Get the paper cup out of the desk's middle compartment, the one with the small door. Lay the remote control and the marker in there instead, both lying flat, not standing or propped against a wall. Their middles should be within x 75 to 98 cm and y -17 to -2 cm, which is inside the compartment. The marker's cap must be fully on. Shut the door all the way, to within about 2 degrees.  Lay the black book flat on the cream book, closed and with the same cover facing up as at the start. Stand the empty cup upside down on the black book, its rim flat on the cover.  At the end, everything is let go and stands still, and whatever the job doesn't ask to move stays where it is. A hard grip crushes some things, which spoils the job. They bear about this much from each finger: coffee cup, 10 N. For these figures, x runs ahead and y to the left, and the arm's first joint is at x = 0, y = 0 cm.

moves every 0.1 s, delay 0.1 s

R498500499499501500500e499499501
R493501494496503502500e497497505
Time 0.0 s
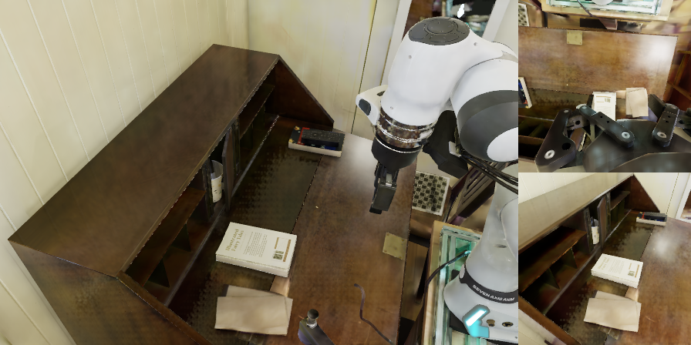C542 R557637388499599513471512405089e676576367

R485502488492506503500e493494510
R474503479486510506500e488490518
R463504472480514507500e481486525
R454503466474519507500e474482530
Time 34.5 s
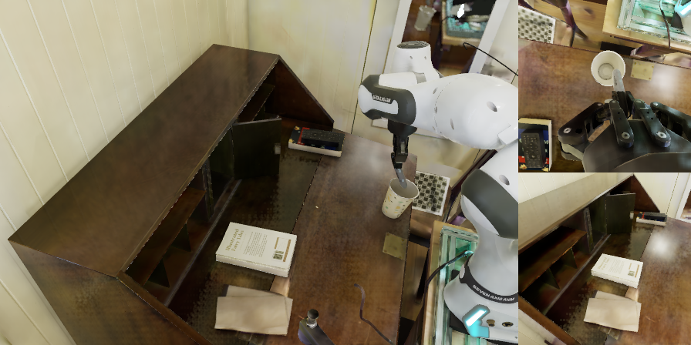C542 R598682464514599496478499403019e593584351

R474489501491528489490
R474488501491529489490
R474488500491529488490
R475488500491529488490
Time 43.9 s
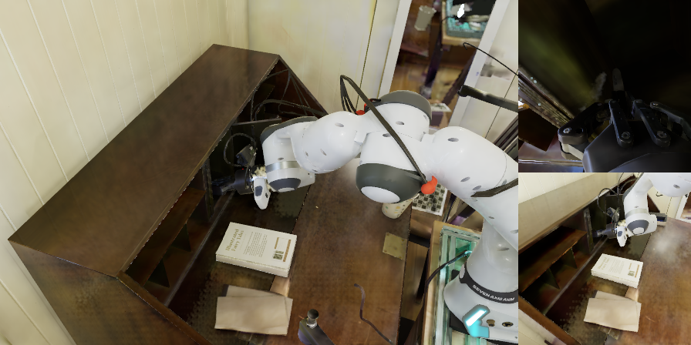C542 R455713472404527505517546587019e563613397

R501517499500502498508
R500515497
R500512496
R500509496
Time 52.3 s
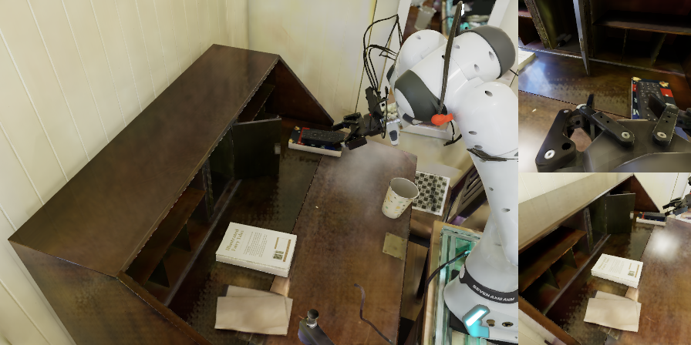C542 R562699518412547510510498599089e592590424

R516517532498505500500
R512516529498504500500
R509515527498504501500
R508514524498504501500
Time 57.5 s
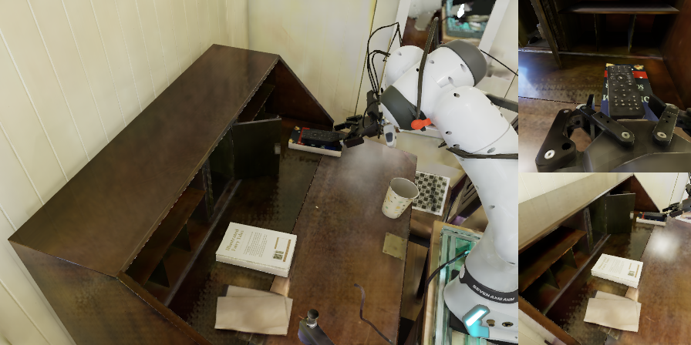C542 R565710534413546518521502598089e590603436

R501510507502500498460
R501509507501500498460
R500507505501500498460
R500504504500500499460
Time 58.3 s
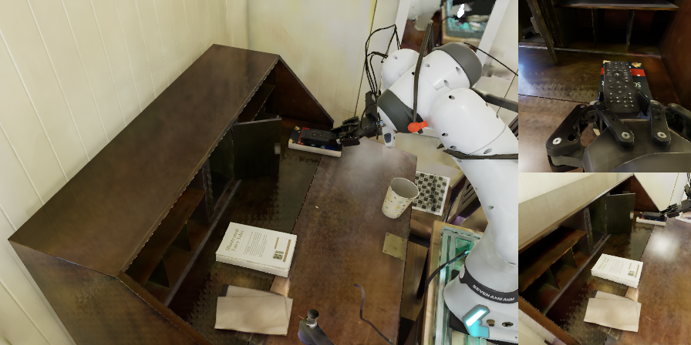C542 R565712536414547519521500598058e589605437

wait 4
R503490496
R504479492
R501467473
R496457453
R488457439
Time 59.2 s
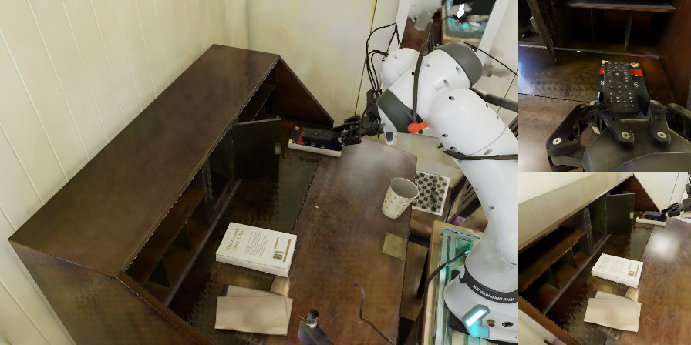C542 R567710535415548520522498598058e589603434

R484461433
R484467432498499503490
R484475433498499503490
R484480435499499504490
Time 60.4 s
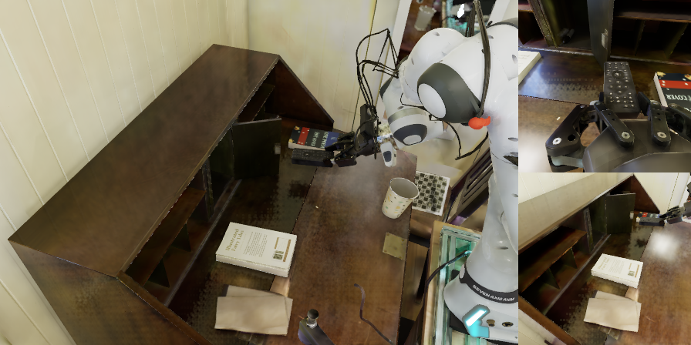C542 R553702497416552518520498598058e596579407

R479486450500501506490
R473487448499501506490
R469488448499501506490
R468488451499501506490
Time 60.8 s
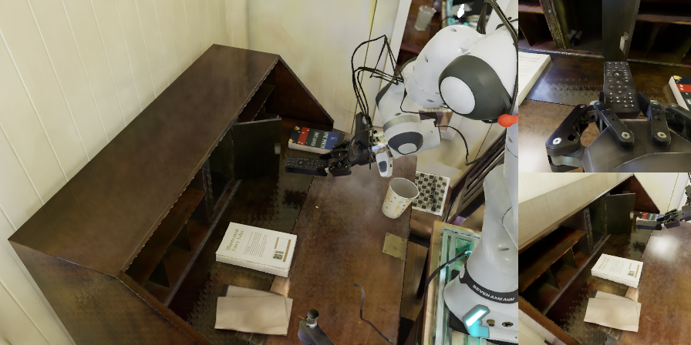C542 R547702486416551519521498598058e601574402

R464490456499501505490
R461491460499501505490
R459492463499501505490
R471492472499500504490
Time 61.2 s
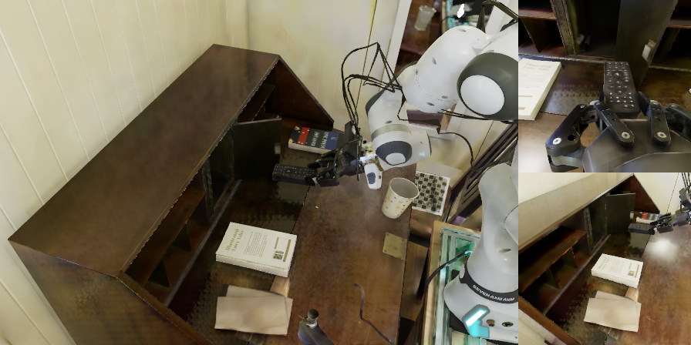C542 R536702476416550521523498597058e604572399

R470494477499500503490
R466494483500501503490
R458494484500502503490
R452498487500502502490
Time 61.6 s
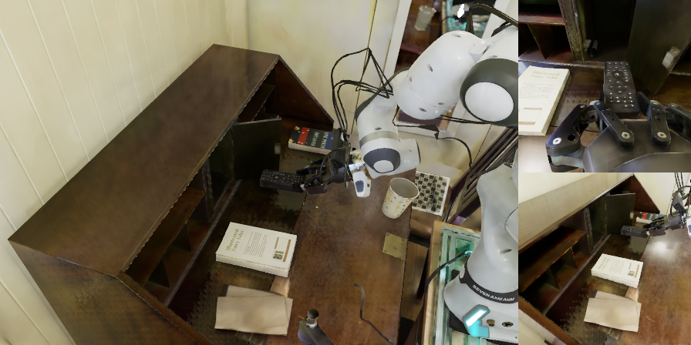C542 R526702469415548521524500597058e602572396

R449501490500502501490
R450504494500503500490
R450506500499504500490
R449506505499505500490
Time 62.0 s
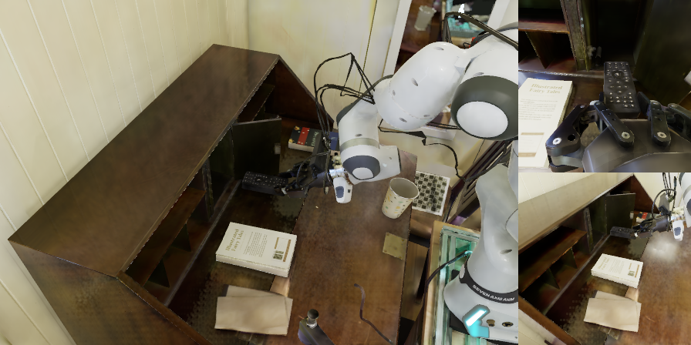C542 R513703466415547524526499597058e595576392

R448506509499505500490
R462504508499504500490
R462504509498504501490
R460503511498505501490
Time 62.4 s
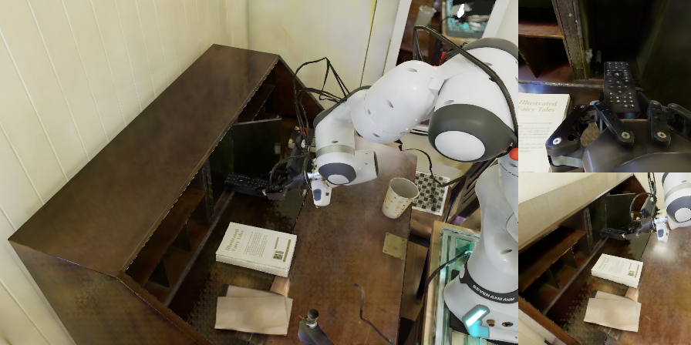C542 R500705468416548527530498595058e585582388

R457502513498505501490
R452502515499505501490e471529490
R450503517499505501490e469532492
R458503516499504501490
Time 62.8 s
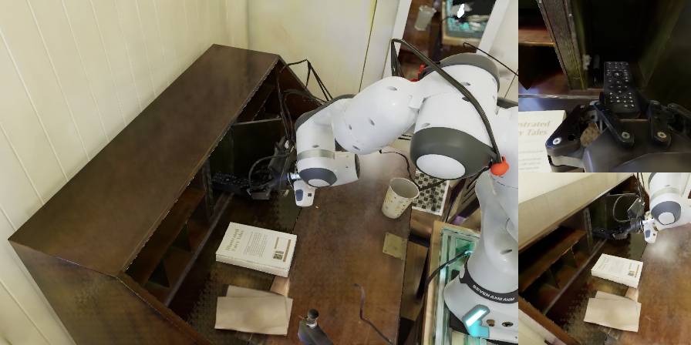C542 R488707471418548530534499594058e577589386

R457503517499504501490
R455503519499504501490
R464500517499503502490
R462499519499503502490
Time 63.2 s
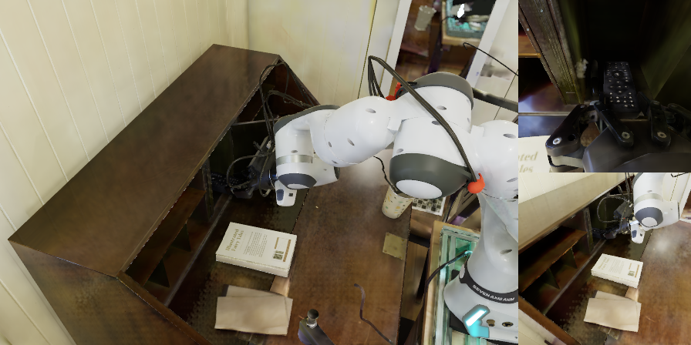C542 R477709475419548533536498593058e570597384

R460499521499504502490
R461501521499504502490
R463504519499503502490e482533505
R473509514499502502490e484530503
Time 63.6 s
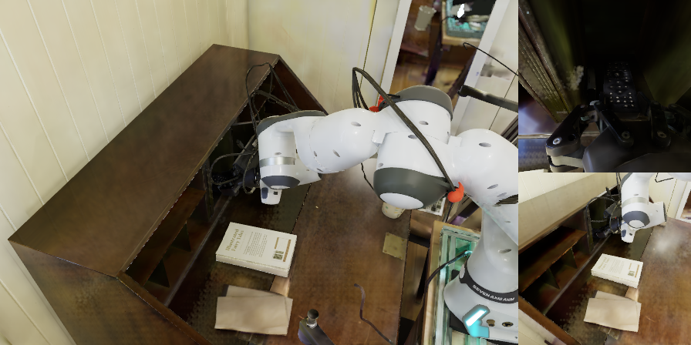C542 R468711479420548535539499592058e565605386

R483514510
R489511508
R492506507
R493498506
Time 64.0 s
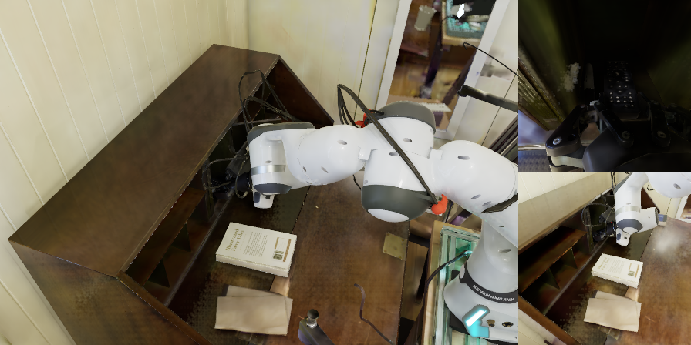C542 R464717481420549535540499592058e561612386

R495497504
R496497503
R496497503
R497497503500500501514
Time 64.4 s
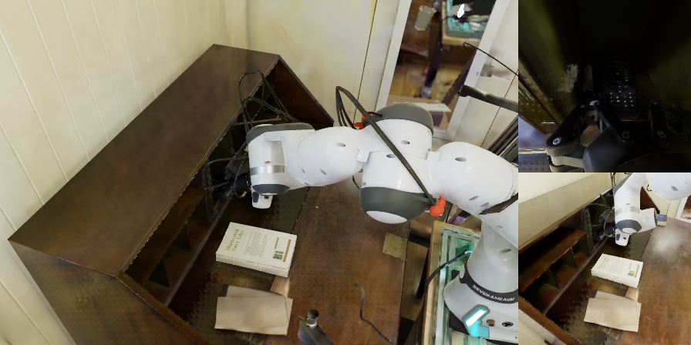C542 R463717482420548536540499592058e561613387

R497497503500500501511
R497497502500500501511
R497496502500500501506
R497494502
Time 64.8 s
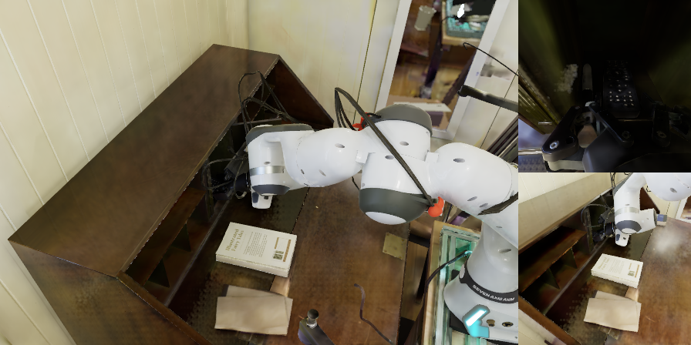C542 R463718482420548536540499592069e561614387

R498493501
R499495501
R500496500
R500498499
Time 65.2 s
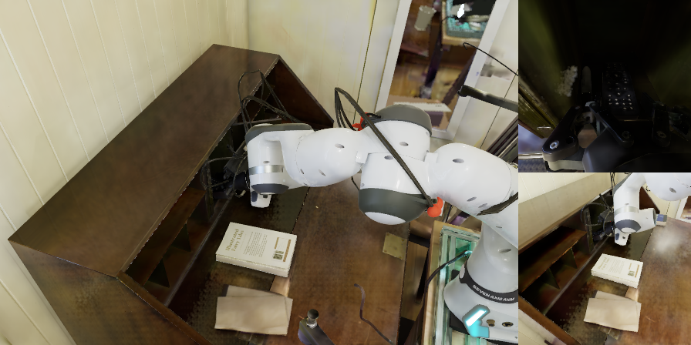C542 R462717483420548536540499591069e561614387

R500498498
R500498498
R503488495
R506478492
R516470487500498501500
R527467482500496500500
R535473479500494499500
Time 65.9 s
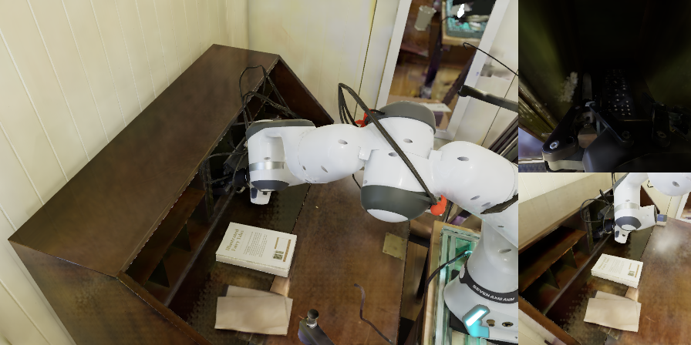C542 R462713483419546536541500591069e561612386

R536480479500493498500
R534487480500493498500
R529491481500493499500
R524493482500493499500
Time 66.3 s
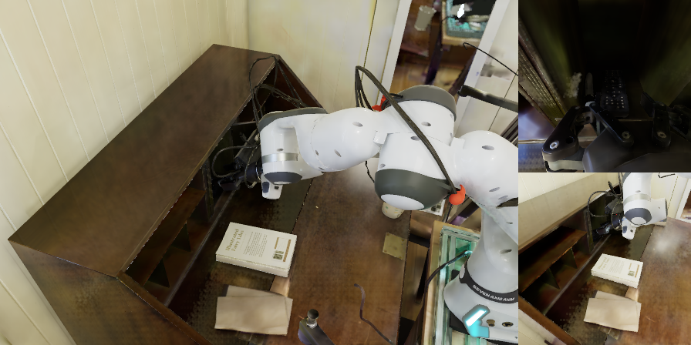C542 R470706481418546534538500592069e566603385

R520494484500494499500e513481495
R518494485501494498500e512483495
R516494485501494498500
R516495486501494498500
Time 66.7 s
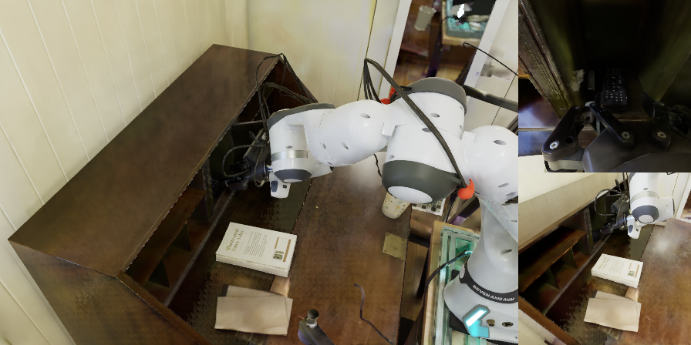C542 R474705479417546531536501593069e569599384

R515495487501495499500
R513495489501496499500
R510496489501496499500
R507496490501496499500
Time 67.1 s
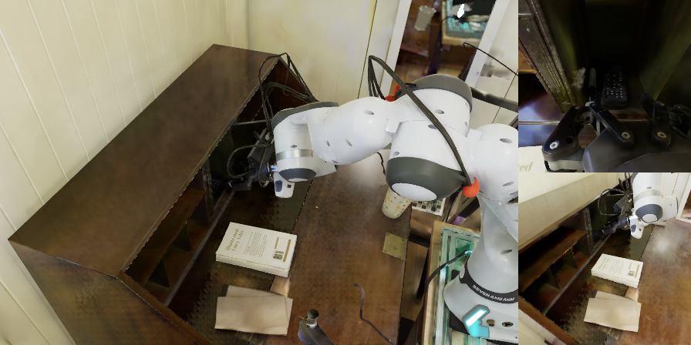C542 R476705478417546530534501594069e570597384

R506497490501496499500
R506497491501496499500
R506497491501496498500
R506497493
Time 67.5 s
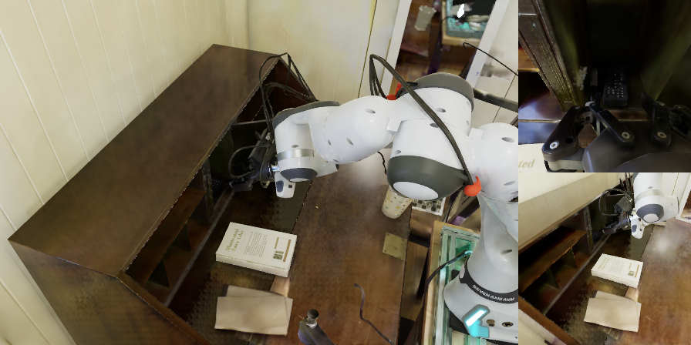C542 R477705477416547528532501595069e571596384

R504497495
R502498497
hold
hold
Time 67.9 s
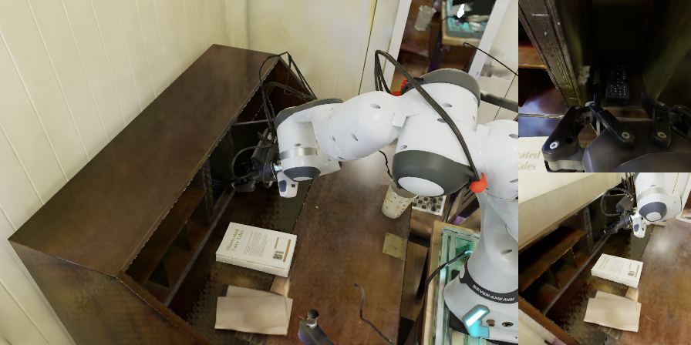C542 R478704475416547527530500595069e572594384

hold
R499501501
R499501502
R499501502
R499501502
R499501502
R499501502
R499501502
R499501501
R499501501
R499501501
R499501501
R499501501
R499501501
R513497497500498500500
R527493493500495500500
R540489488500492501500
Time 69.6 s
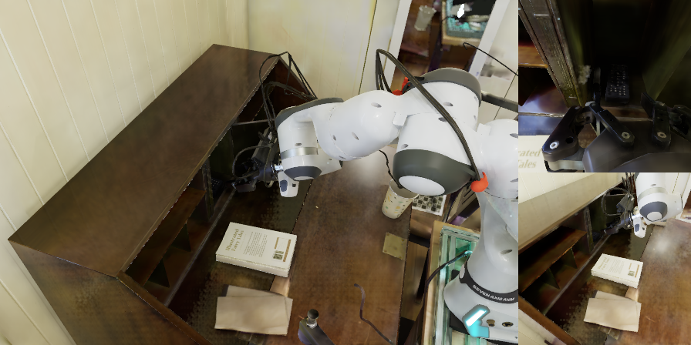C542 R479704475416548526529499596069e573594384

R535489487499494501500
R539484482499493502500
R541481477499492502500
R546479475499490502500
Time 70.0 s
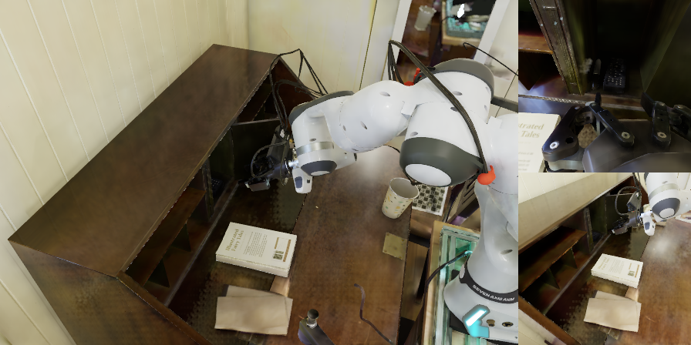C542 R489703475415549520522498597069e577589385

R537481478499493502500
R539480484499491503520
R541479489499489503520
R546478494499486503518
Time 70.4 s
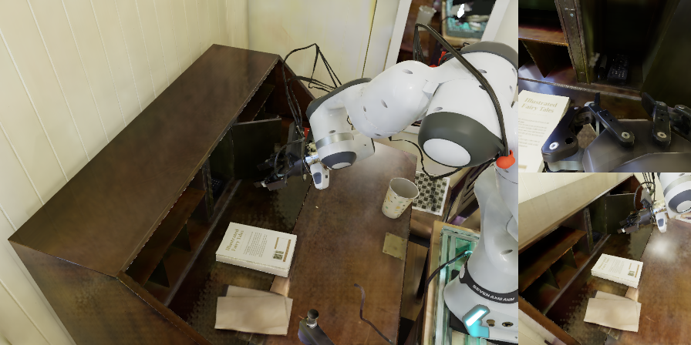C542 R499700472414550512513499599075e584582388

R539480497499489504509
R539479502499489504500
R539479504499487504500
R540479507499486504500
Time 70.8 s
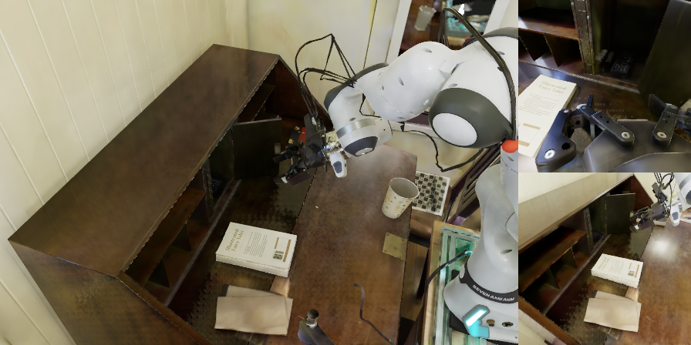C542 R511696473413550501500500600089e591578393

R536478518499486504500
R531479526500486504500
R524481531500487503500
R516486538501487501500
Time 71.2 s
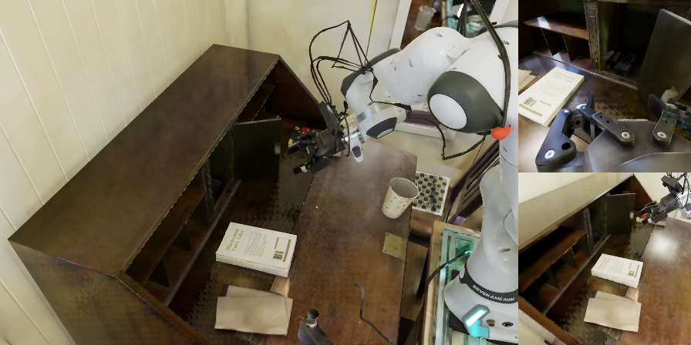C542 R523690478413547487486501599089e594578400

R510492543501488500500
R505497546501488499500
R501503537500490498500
R488505531499491497500
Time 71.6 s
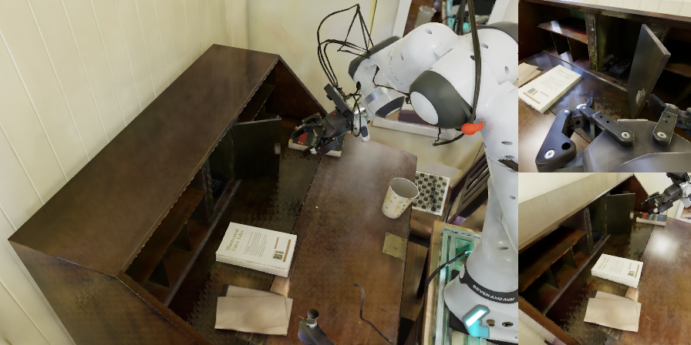C542 R528684490413545478474498597089e591582408

R475504526499491497500
R463503510499495498500
R456503496499500498500
R461502489498503499500
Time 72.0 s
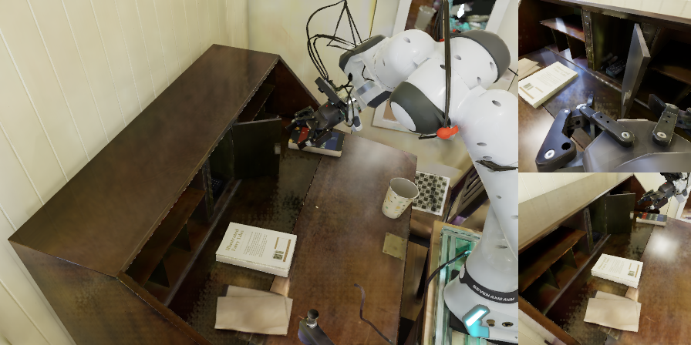C542 R525685496416546473468498595089e586589414

R470501480499513500500
R479499473499521501500
R485496462499528502500
R489492451498530503500
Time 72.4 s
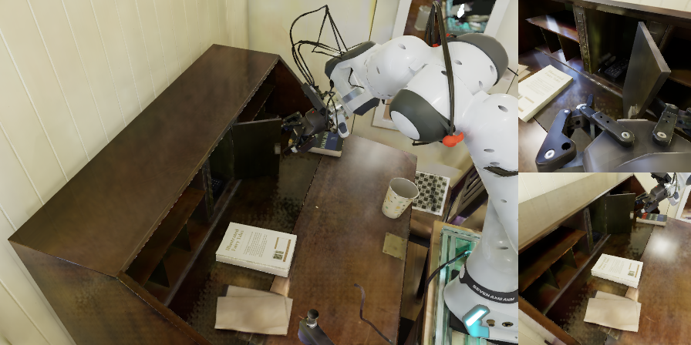C542 R513688491416550480476498597089e584587407

R496489458497523504500
R496490455496521504500
R495490458497521505500
R495491462498520504500
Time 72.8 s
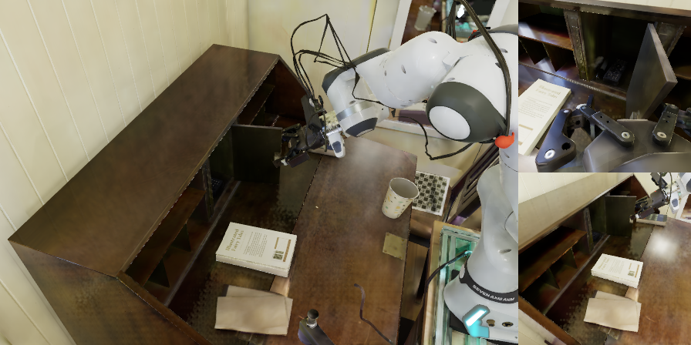C542 R509687480413550500499498600089e592577395

R490492458499515503500
R486493457499511503500
R482494457499509503500
R477495460499507502500
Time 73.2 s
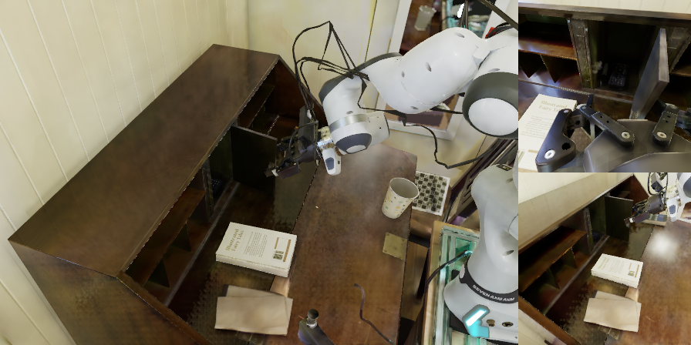C542 R503686469413548513514499599089e600573390

R472497462499505501500
R469497465500503501500
R475496477
R471497484
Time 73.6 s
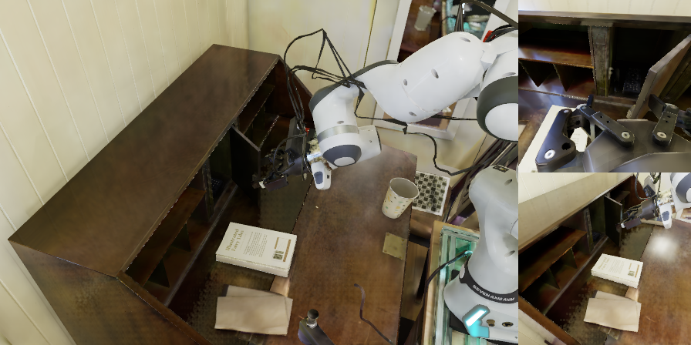C542 R494686457413547514516501599089e600572386

R466499489501503499500
R464501490501503499500
R459503493500504498500
R457505496500504498500
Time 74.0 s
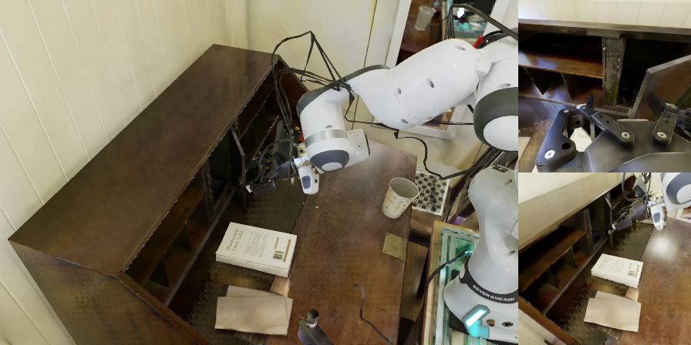C542 R485684452412546514515500599089e596574383

R460506501500504498500
R463507504500504498500
R470507508500504499500
R476506510500505499500
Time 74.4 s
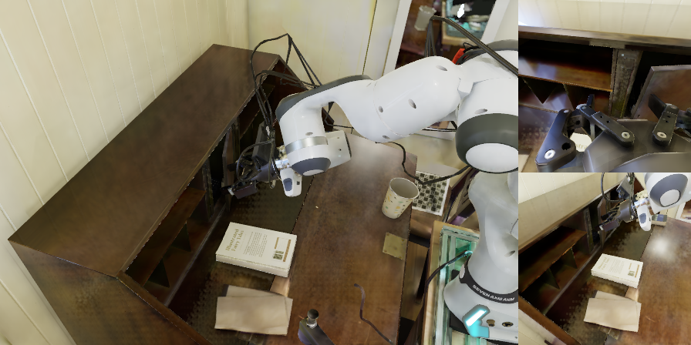C542 R474684450412546513515499599089e589579379

R480505511499505499500
R482504510499504499500
R483503509499504500500
R484503508499504500500
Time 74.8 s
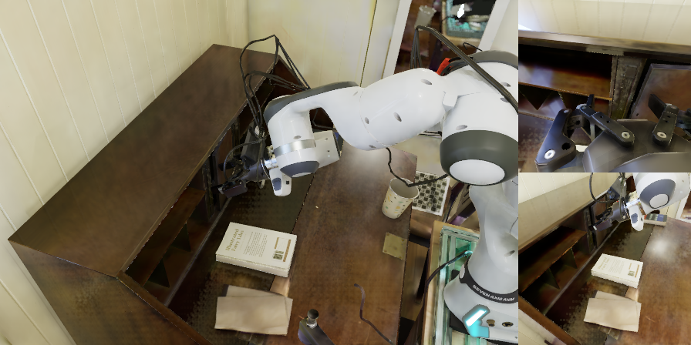C542 R468684452413546514516499599089e584583377

R488504507499503499500
R492504505499503499500
R510504501499503499487
R527504497499503499487
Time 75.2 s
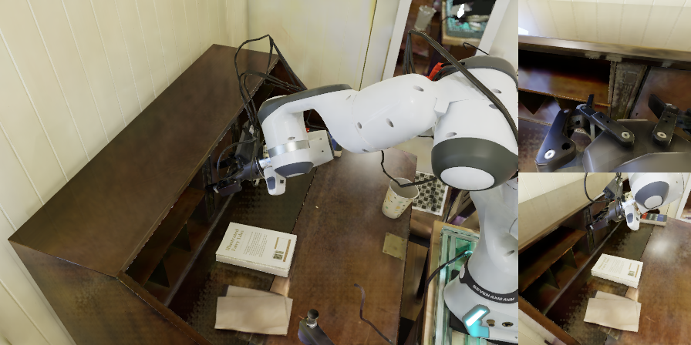C542 R465685453413546515516499599088e582585377

R537503495499503499488e522482501
R542502505e522481505
R541500515
R538501524498501503500
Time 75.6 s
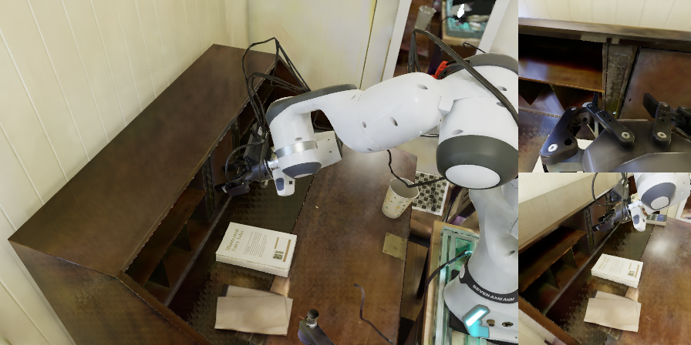C542 R473688455414549517518498598075e583583377

R536502530498500503500
R534503533
R532503534
R523501523
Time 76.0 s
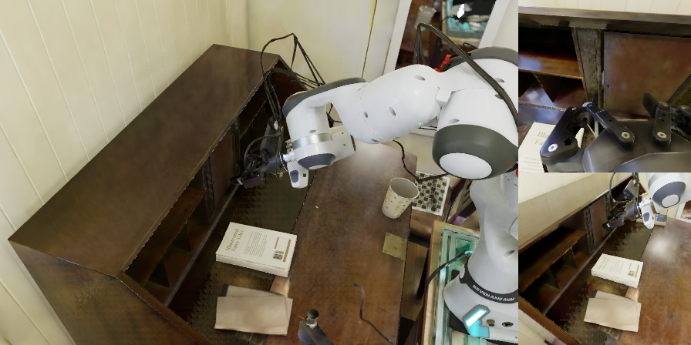C542 R482689464414548518520499598075e584582380

R522502523
R522503524
R524506530
R520505525
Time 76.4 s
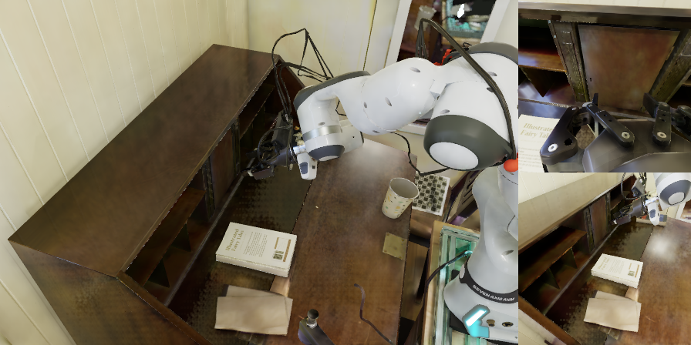C542 R490690475414547517519499598075e584582385

R520508528499500499500
R520509530
R521511534498500498500
R515508528
